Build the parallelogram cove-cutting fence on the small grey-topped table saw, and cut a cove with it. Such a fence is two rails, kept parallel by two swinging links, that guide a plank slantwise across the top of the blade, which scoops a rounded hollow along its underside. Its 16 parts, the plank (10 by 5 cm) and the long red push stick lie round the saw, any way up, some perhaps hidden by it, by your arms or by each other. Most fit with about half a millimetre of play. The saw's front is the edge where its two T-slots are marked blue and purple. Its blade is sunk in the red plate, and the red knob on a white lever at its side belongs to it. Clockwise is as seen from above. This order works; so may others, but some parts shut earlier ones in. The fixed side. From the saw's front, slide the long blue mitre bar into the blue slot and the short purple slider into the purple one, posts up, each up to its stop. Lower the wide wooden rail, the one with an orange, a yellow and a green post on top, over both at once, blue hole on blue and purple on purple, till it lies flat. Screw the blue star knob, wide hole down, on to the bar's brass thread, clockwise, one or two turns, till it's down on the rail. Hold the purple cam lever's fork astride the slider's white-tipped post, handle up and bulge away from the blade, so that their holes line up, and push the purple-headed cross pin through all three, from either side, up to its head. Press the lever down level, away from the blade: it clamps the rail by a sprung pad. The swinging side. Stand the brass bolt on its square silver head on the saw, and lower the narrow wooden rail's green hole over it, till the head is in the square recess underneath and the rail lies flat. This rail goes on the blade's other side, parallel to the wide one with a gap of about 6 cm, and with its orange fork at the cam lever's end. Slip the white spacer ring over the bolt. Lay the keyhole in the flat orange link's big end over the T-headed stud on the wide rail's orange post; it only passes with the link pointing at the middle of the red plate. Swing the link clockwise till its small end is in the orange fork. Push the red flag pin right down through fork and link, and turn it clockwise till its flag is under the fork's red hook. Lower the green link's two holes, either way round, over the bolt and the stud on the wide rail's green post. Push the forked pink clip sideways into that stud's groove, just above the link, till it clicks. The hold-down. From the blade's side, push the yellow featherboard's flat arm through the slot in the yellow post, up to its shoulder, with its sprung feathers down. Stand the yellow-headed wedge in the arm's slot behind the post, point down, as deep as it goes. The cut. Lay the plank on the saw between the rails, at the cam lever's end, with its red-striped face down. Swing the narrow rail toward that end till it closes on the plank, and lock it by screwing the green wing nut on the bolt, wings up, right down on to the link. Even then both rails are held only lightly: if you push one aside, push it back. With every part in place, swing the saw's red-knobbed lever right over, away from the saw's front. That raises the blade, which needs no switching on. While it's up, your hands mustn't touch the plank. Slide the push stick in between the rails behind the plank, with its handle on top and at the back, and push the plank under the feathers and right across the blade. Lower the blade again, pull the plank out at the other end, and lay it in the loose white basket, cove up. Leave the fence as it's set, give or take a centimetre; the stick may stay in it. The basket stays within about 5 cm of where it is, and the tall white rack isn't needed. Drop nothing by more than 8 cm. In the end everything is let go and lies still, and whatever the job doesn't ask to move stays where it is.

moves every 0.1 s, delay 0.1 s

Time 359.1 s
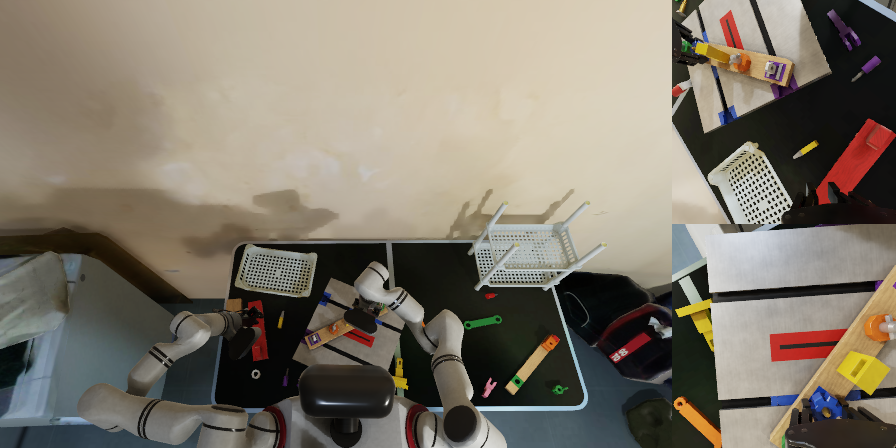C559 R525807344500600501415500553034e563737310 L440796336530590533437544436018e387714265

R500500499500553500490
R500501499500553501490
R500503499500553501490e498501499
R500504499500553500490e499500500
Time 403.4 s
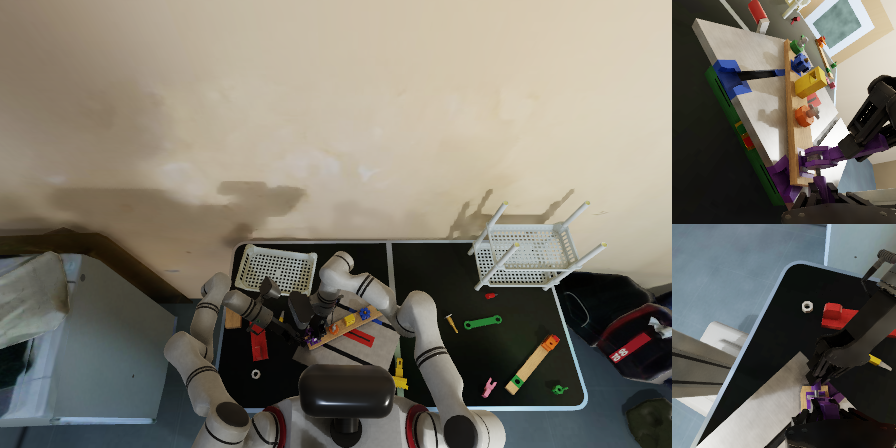C559 R483794324476593474455514588014e545717315 L477805319573560468531429436013e415737296

hold
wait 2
L503500501
L504500502
L505500502
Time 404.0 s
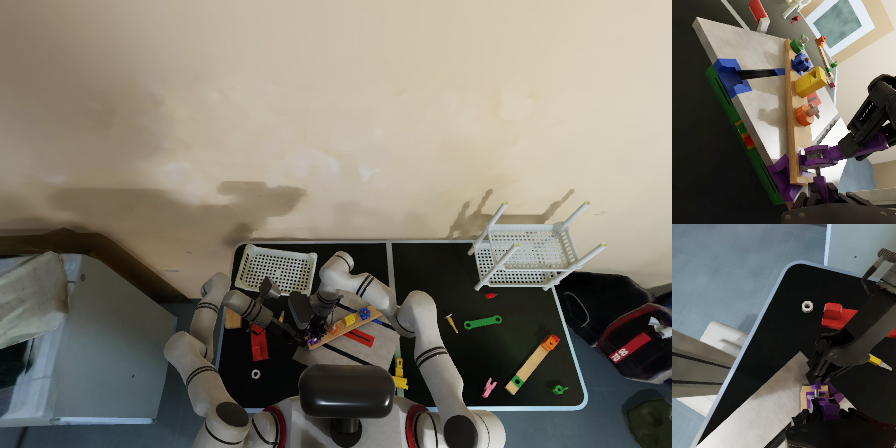C559 R483794324476593474455514588014e545717315 L477805319573560468531429436014e415737296

L505500502
L505500502
L505500502
L504500502
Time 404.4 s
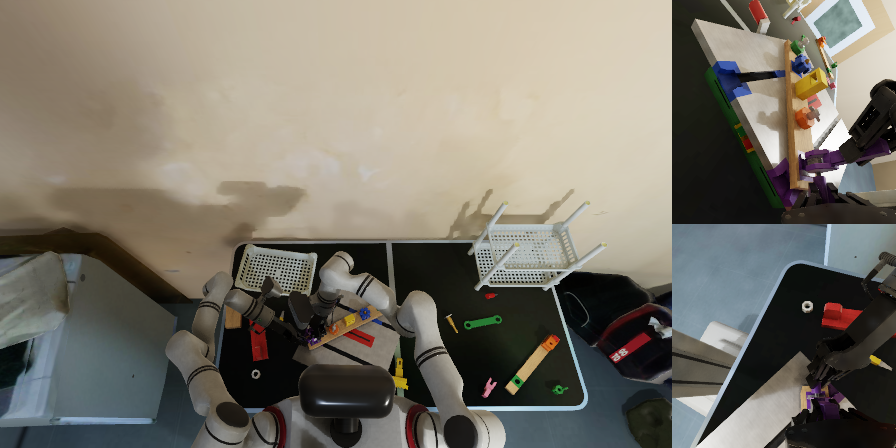C559 R483794324476593474455514588014e545717315 L478805319573560468531429436013e416737297

L504500502
L503500501
L502500501
L502500501
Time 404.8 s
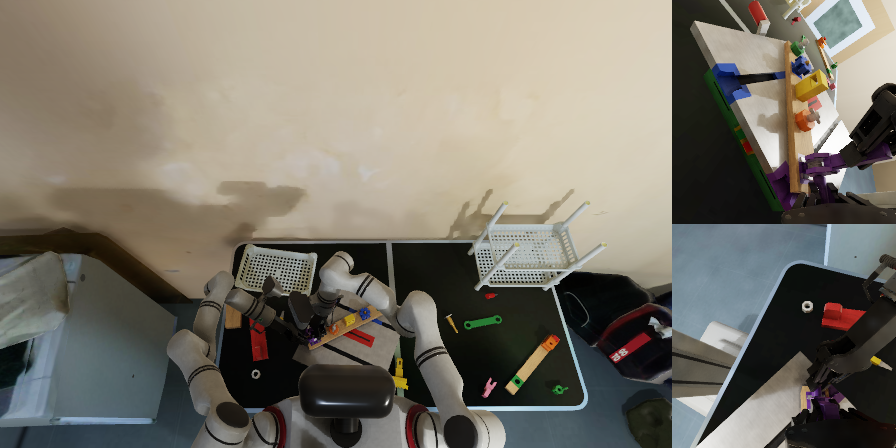C559 R483794324476593474455514588014e545717315 L479805320573560468531429437014e417737297

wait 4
R500500500500500500514
R500500500500500500509
R500500500500500500507
hold
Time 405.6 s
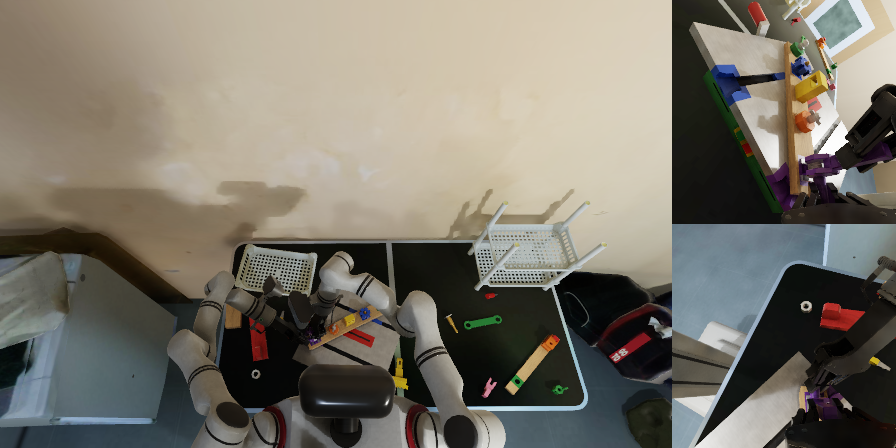C559 R482794324476594474456513589022e545717315 L479805320573560468531429436014e417737297

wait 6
L499500500
L499500499
L498500499
L497500498
L498500499
L498500499
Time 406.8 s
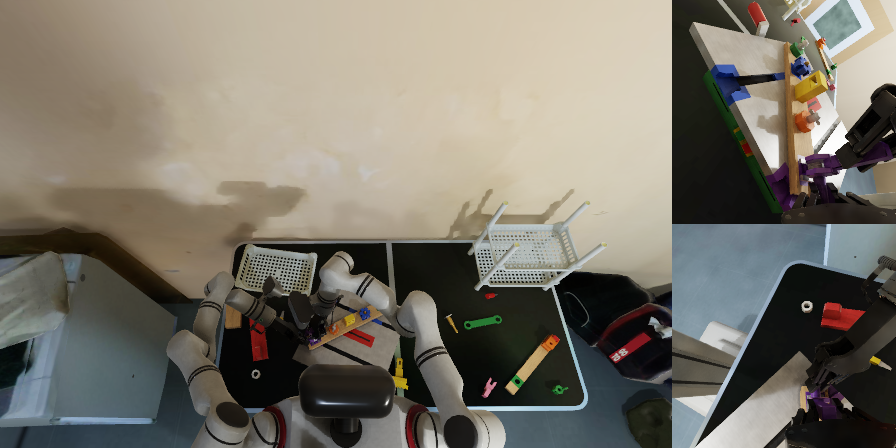C559 R482794324476594474456514589022e545717315 L479805320573560468530429436014e416737297

L498500499
L498500499
L497500499
L497500499
L498500499
L498500499
L498500499
L497500499
L497500499
L498500499
L498500499
L498500499
L498500499
L498500499
L498500499
L498500499
L498500499
hold
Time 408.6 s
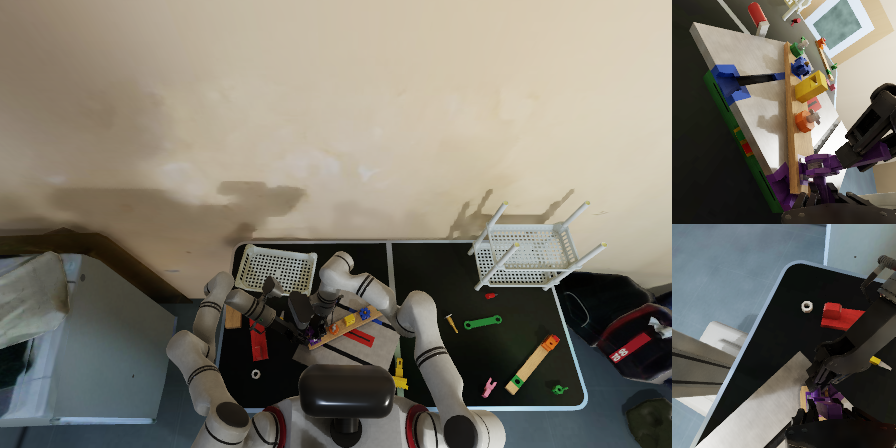C559 R483794324476594474456514589022e545717315 L479805320573560468531429436014e416737297

hold
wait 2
L500500500499500500514
L500500500499500500510
L501500500500500500507
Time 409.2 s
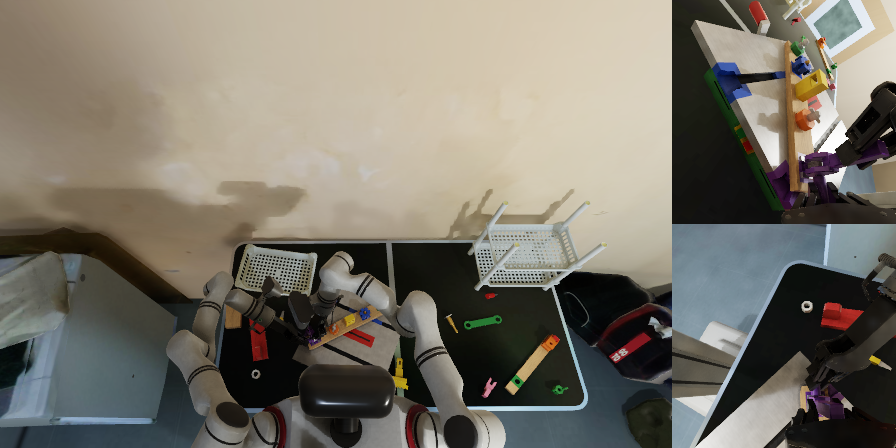C559 R483794324476594474456514589022e545717315 L478805320573560468531429437018e416737297

hold
hold
hold
L493495504
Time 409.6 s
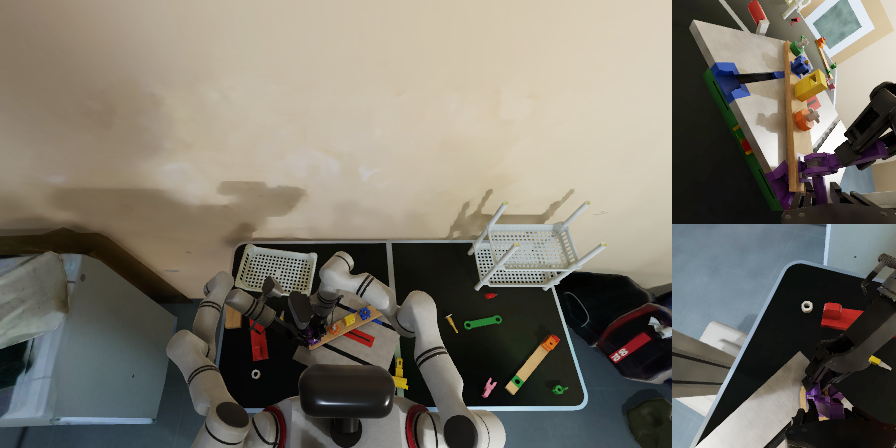C559 R483794324476594474456514589022e545717315 L479805319573560468531429437023e416737297

L486489507
L484486509
L486487508
L492492504
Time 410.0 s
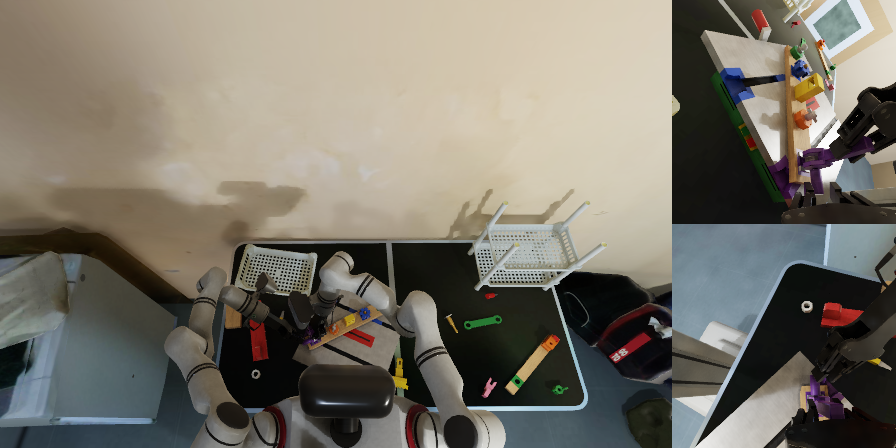C559 R483794324476594474456514589022e545717315 L473801322573560468531429437023e416734299

L497497502
L500499500
hold
hold
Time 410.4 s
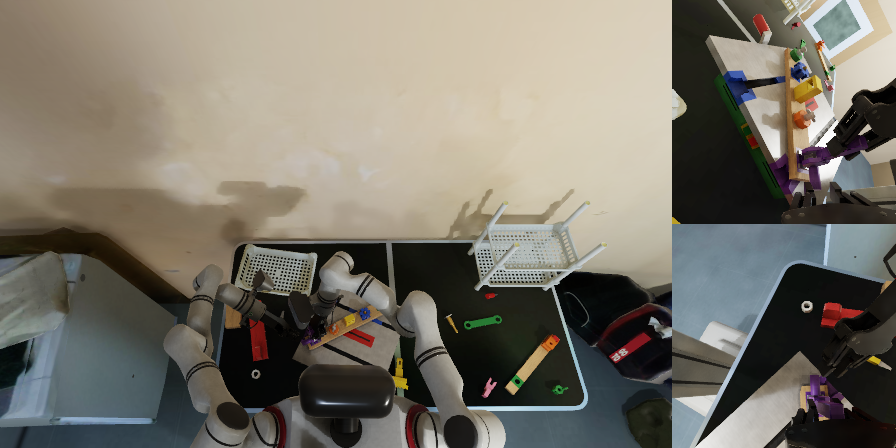C559 R483794324476594474456514589022e545717315 L472800322573560468531429437023e416733300

hold
hold
R502491503 L500492506502500502500
R505481505 L500485512504500504500
R505475508502502500500 L497486523506500505500
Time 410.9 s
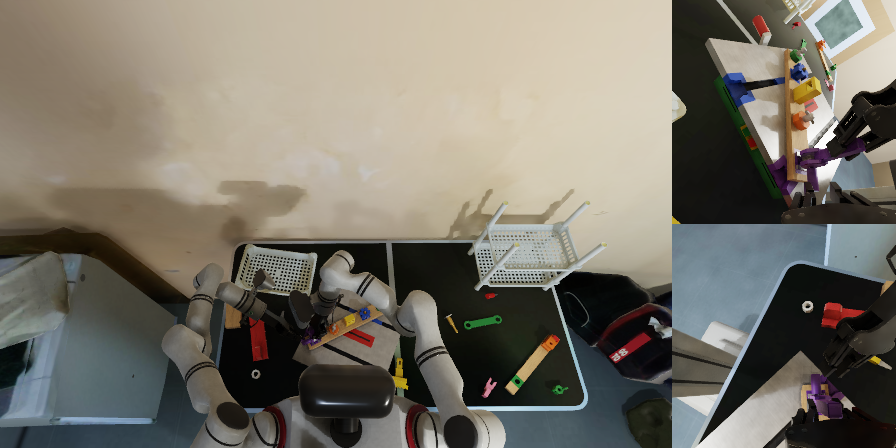C559 R483792324477593473456514588022e546716315 L472798324572562469532430436023e415731300

R504475509503504501500 L494490530507500506500
R498484509507508503485 L491493534507500507500
R493493510510512503485 L489494533507501507500
R490504509511513504483 L483497529507501508500
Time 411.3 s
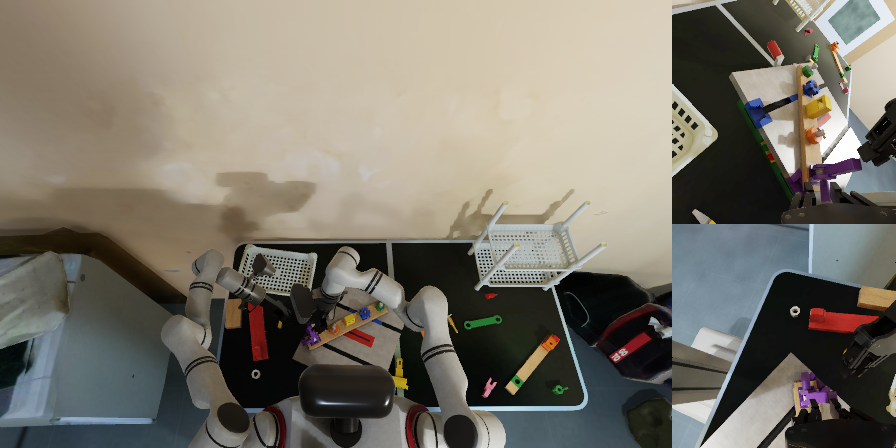C559 R483784327473594482464508593012e551714317 L469794335566570475538439430023e416725305

R489510508511513505492 L480497526508501508500
R494516505507508503500 L473501515509500510500
R497517503504504502500 L468502505510500511500
R496516506 L466505489508500509500
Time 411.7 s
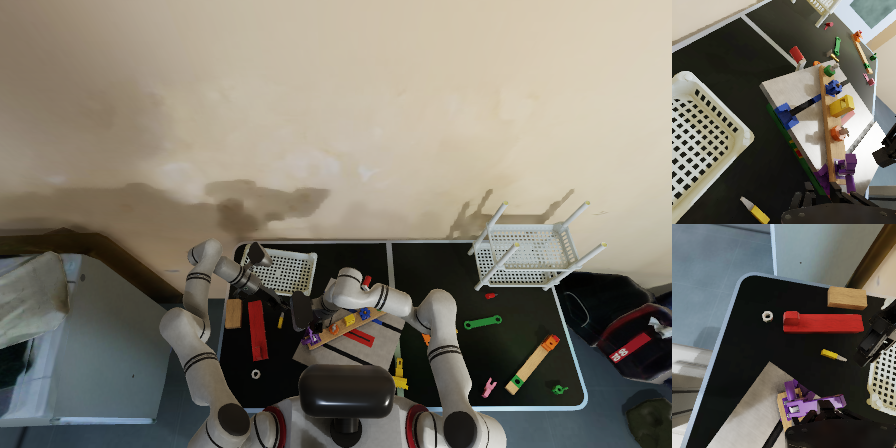C559 R480788329466594498478495598000e557720317 L461793343557581483544453423023e415720306

R494514509 L469506482507500508500
R493514513 L474506475506500507500
R492514513 L476505474506500507500
R492516512 L479505471505500507500
